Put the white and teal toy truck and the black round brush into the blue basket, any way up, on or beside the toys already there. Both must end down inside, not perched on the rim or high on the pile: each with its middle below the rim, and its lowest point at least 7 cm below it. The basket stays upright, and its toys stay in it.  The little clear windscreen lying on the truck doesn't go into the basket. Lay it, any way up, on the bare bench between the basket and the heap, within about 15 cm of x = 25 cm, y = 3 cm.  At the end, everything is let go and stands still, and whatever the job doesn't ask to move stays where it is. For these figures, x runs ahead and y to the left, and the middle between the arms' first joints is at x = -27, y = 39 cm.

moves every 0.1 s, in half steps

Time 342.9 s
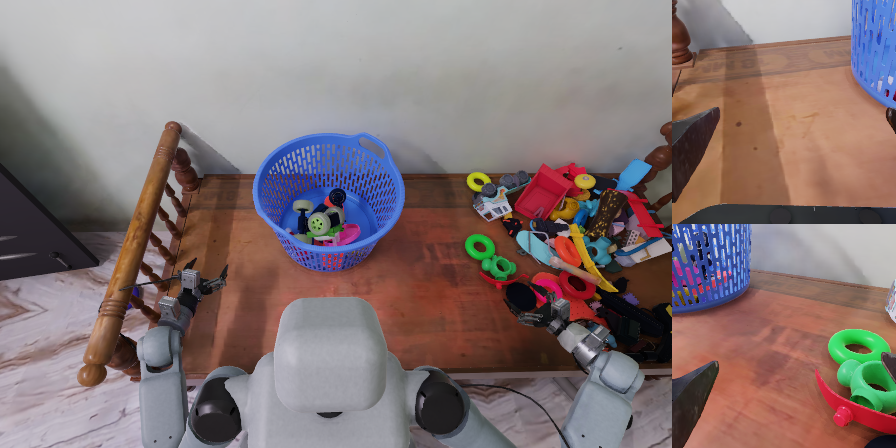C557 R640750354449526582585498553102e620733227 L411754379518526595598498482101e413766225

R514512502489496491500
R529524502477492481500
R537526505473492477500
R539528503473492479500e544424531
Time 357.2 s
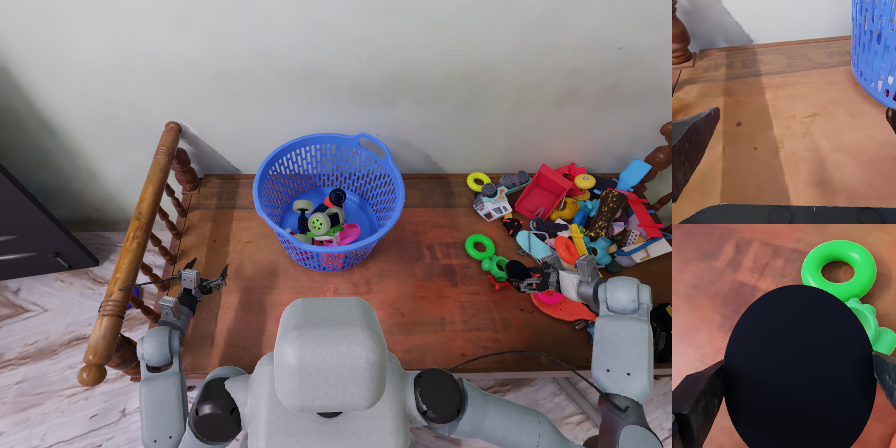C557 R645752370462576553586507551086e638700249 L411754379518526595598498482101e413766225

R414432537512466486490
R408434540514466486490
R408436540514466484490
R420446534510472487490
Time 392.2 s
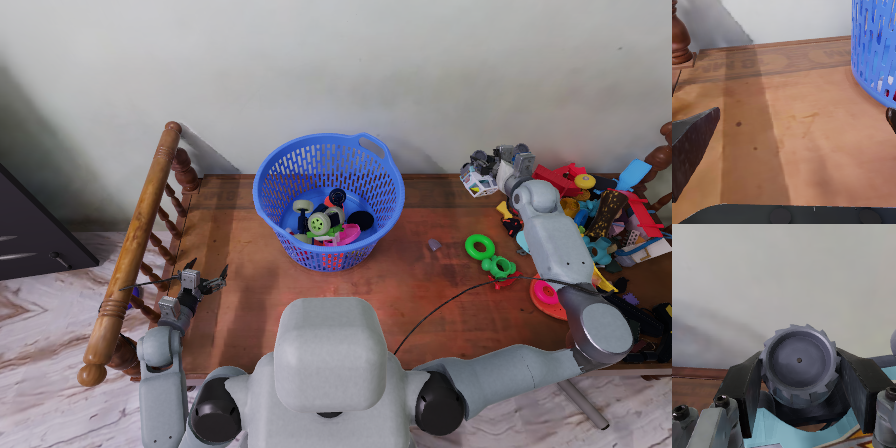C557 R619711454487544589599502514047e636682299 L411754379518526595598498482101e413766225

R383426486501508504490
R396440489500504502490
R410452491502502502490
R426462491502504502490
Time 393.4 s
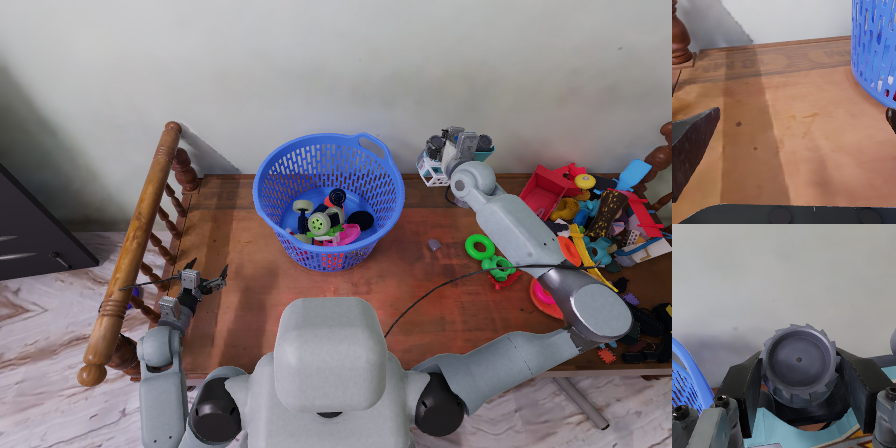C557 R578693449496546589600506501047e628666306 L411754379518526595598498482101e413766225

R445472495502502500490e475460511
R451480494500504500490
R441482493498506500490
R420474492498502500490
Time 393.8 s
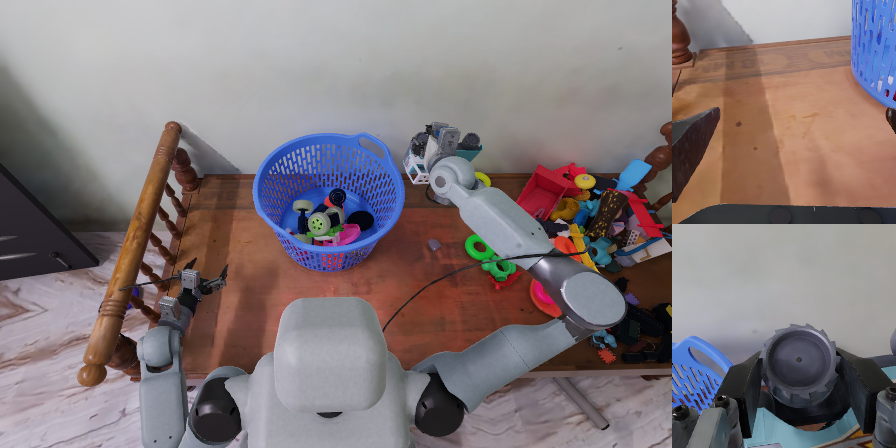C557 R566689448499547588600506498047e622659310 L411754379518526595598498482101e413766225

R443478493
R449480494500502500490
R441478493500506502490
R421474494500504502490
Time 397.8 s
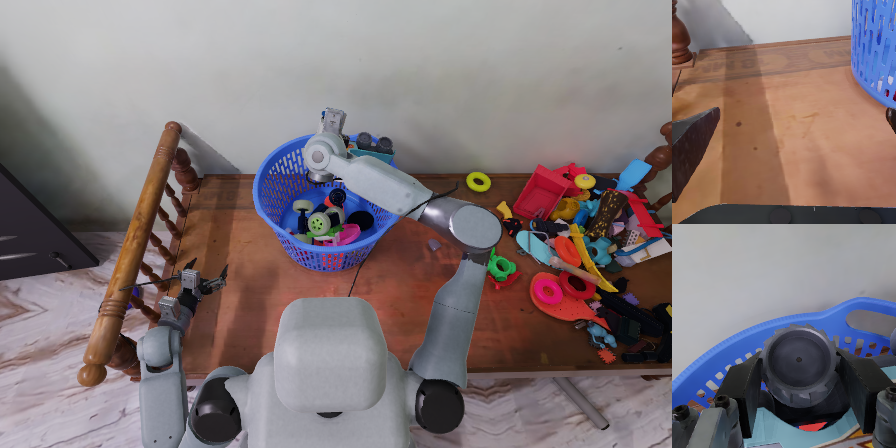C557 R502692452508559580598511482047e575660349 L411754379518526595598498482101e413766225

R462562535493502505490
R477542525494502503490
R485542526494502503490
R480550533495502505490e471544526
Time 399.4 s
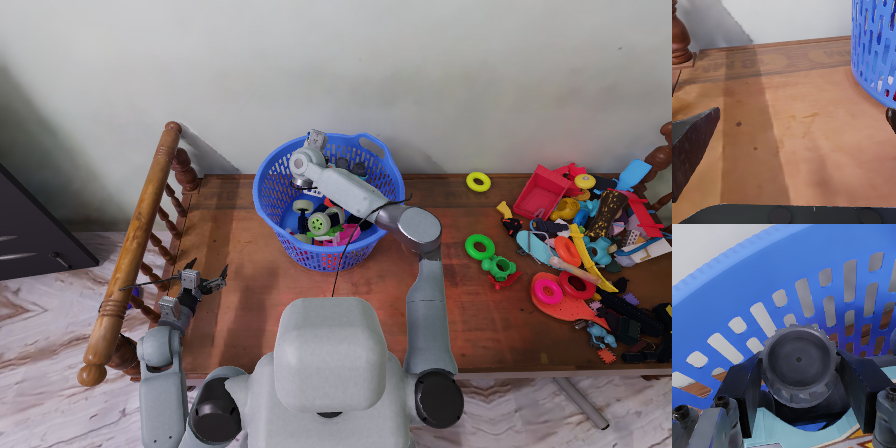C557 R489736471506569572596517476047e557686361 L411754379518526595598498482101e413766225

R497556494
R497546494
R497540494
R497532494
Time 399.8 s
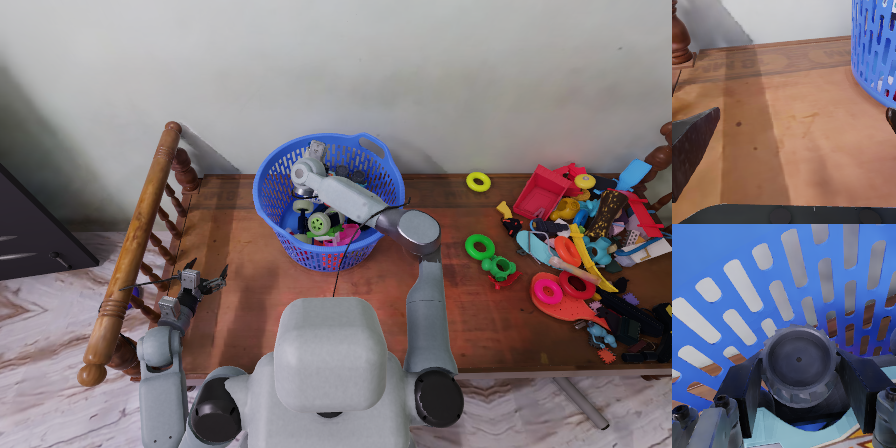C557 R490744470506569572596517476047e558691362 L411754379518526595598498482101e413766225

R498522496e502522502
R498516498e502520502
R498518496
R495516495
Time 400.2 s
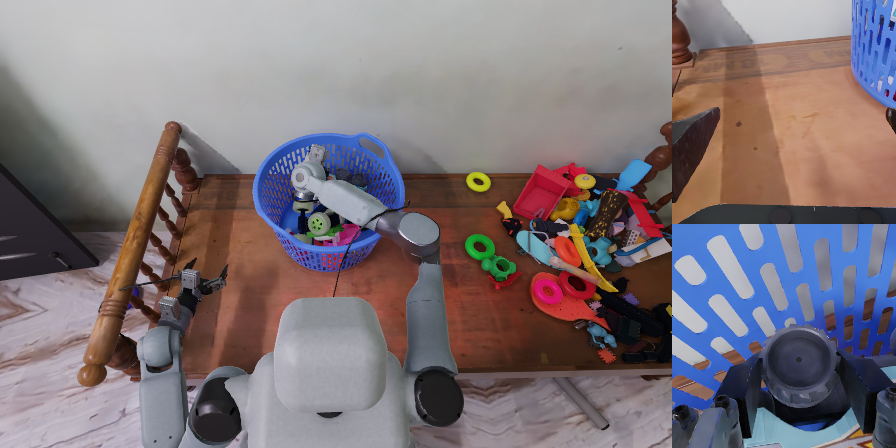C557 R490748470506569572596516476047e558694362 L411754379518526595598498482101e413766225

R496516497
R496516497
R498516496
R498510498
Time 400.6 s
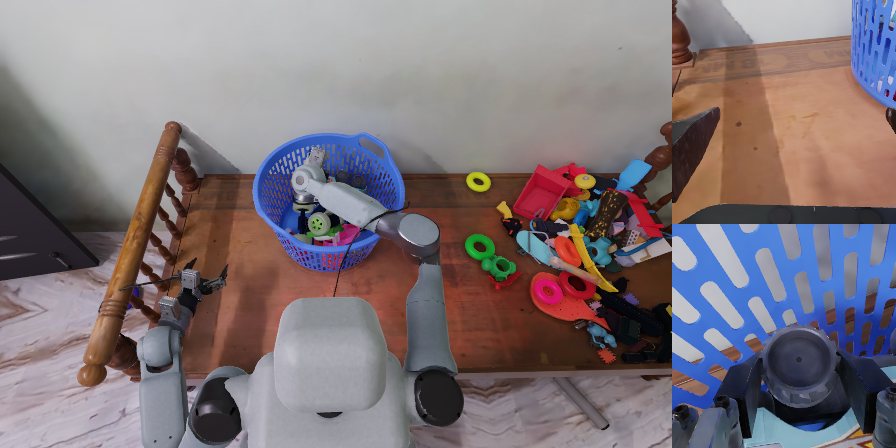C557 R490750470506569572596517476047e558695362 L411754379518526595598498482101e413766225

R498504498
hold
hold
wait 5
R498500500500500500524
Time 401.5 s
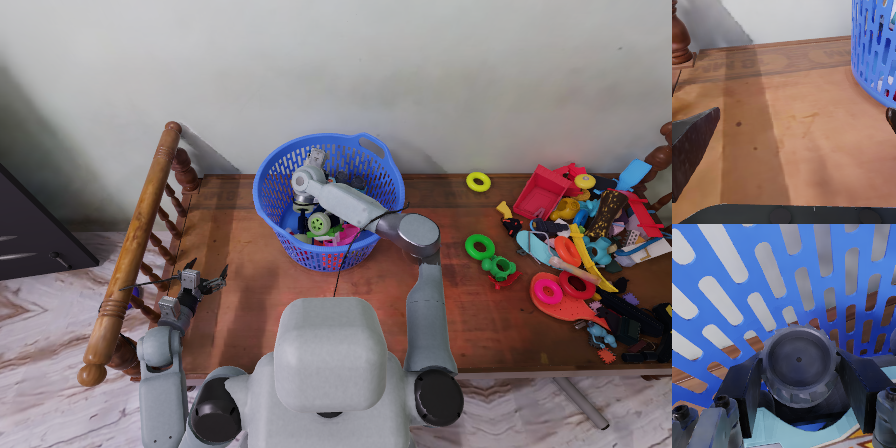C557 R490751469506569572596517477047e558695362 L411754379518526595598498482101e413766225

R498500500500500500524
R500500500500500500521
R500500500500500500508
hold
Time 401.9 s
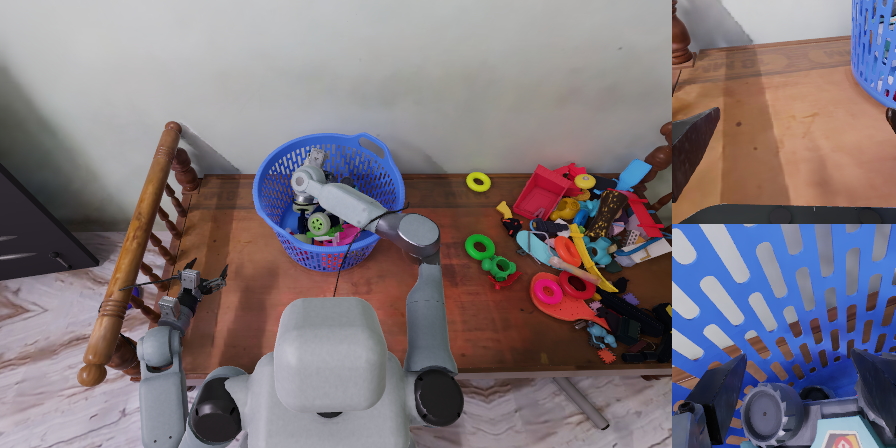C557 R489751469506569572596517477069e558695362 L411754379518526595598498482101e413766225

hold
hold
hold
R498478488
R499456474
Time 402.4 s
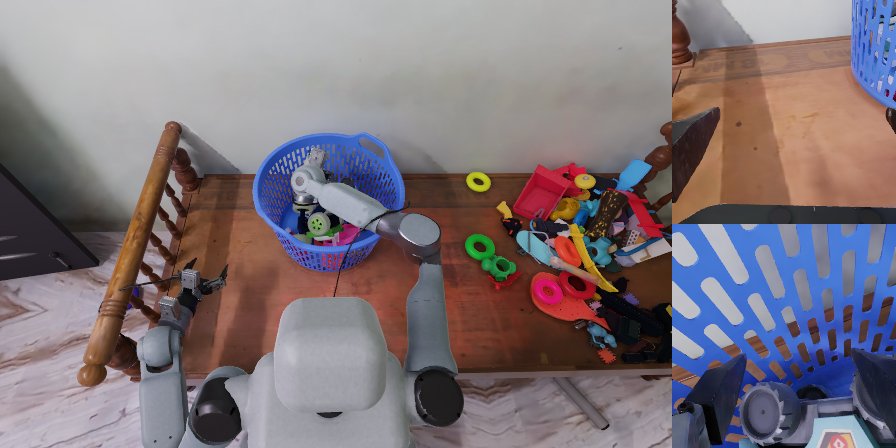C557 R490748468506569572596516477070e559694362 L411754379518526595598498482101e413766225

R494440469
R492440467
R492430465
R494422465
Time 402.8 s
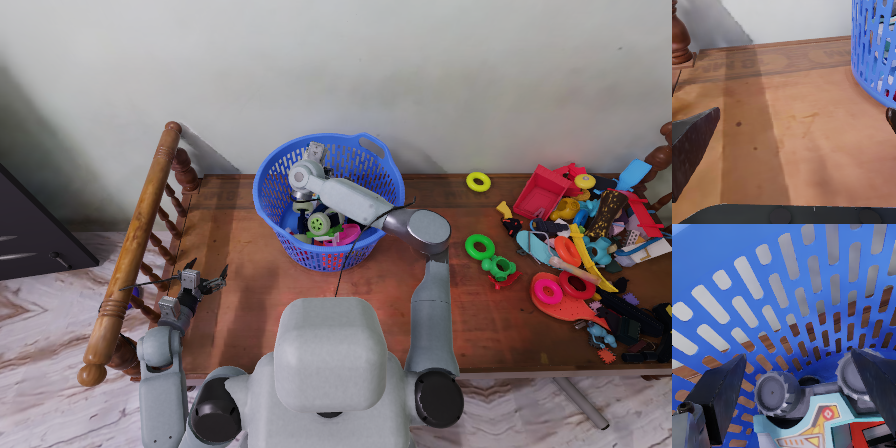C557 R489735462506569572596516476070e562687361 L411754379518526595598498482101e413766225

R494412465
R494408465500498502500
R494406465
R495406464
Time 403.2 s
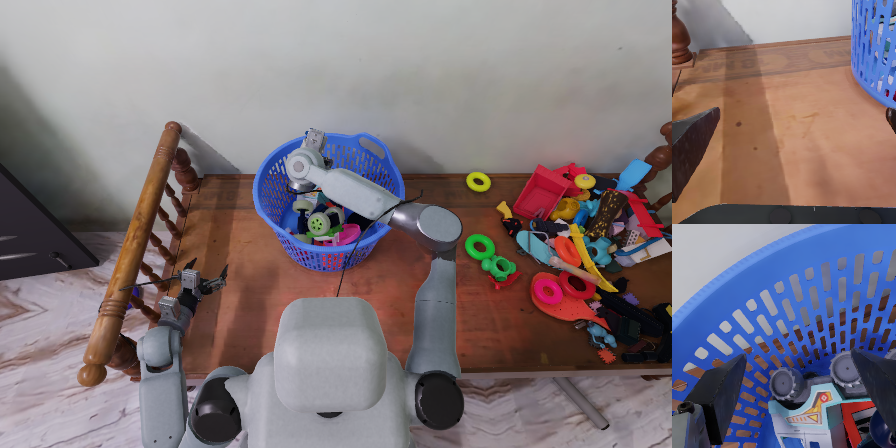C557 R489717455506569572596517477070e564679359 L411754379518526595598498482101e413766225

R495444476e508462487
R497480492e505480493
R502504500
R502504500
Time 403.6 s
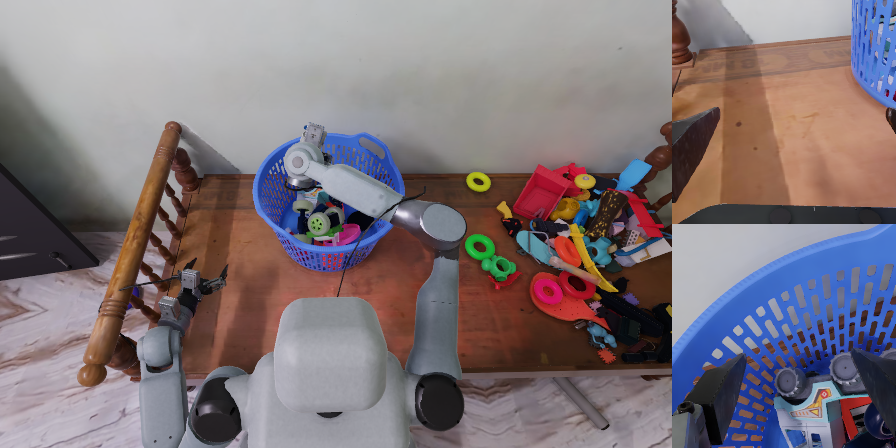C557 R488712453505568573596517477070e565674357 L411754379518526595598498482101e413766225

hold
hold
hold
hold
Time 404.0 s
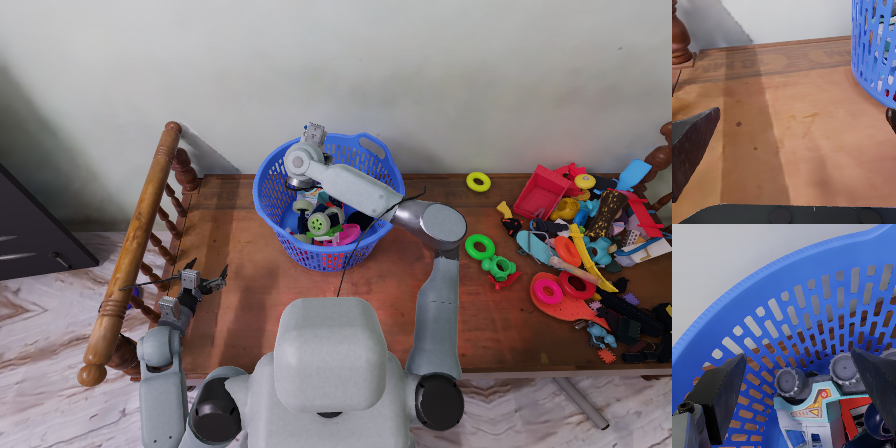C557 R489712453505568573596517477070e565674357 L411754379518526595598498482101e413766225

hold
hold
hold
hold
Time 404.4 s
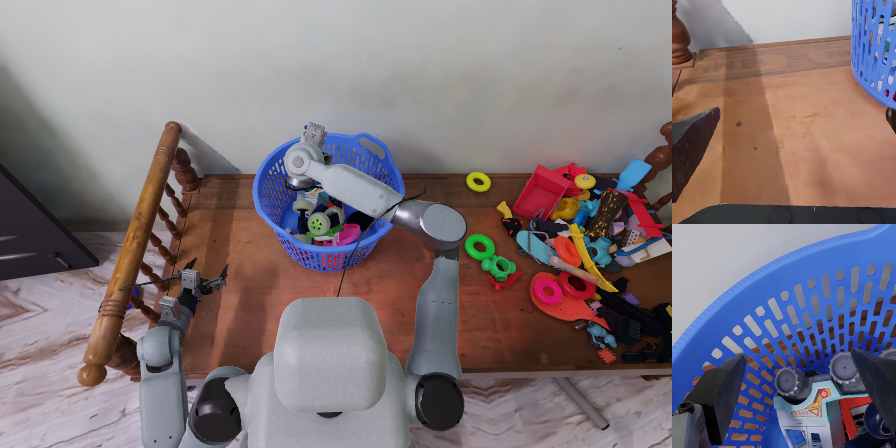C557 R489712453505569573596517477070e565674357 L411754379518526595598498482101e413766225

hold
hold
hold
hold
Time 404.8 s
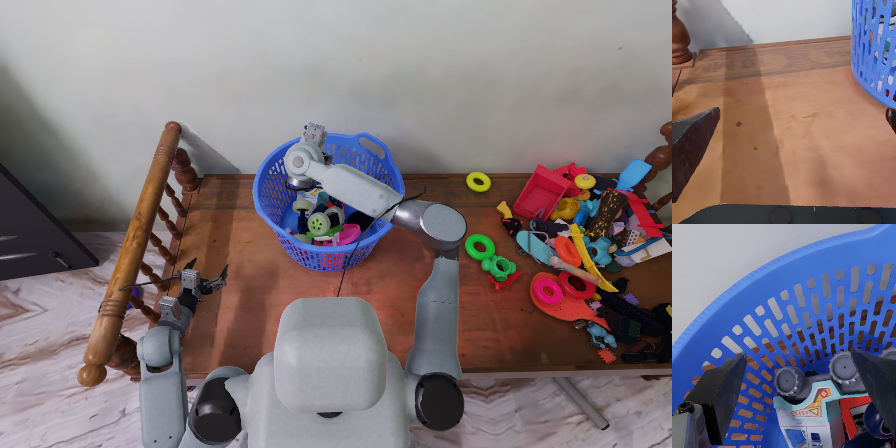C557 R489712453505569573596517477070e565674357 L411754379518526595598498482101e413766225

done
